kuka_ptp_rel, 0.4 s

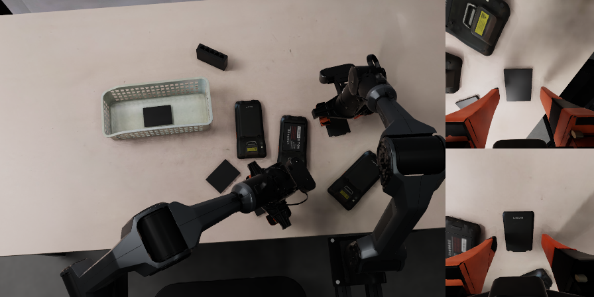R joints -3 115 -67 1 48 -13, 347 -312 31, -2 0 -100, 14 -99 -1, 81. L joints -70 126 -92 -2 61 2, 157 -104 32, 0 0 -100, -93 -37 0, 73. Camera 2 17 1105, 26 -3 -96, -10 -99 0

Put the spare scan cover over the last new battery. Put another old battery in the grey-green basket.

R: PTP_REL {A1 -0.02, A2 1.75, A3 0.64, A4 0.07, A5 -2.31, A6 0.47}
R: GRIP(79.9)
L: PTP_REL {A1 -0.12, A2 1.30, A3 0.87, A4 -0.04, A5 -2.16, A6 -0.05}
L: GRIP(72.1)
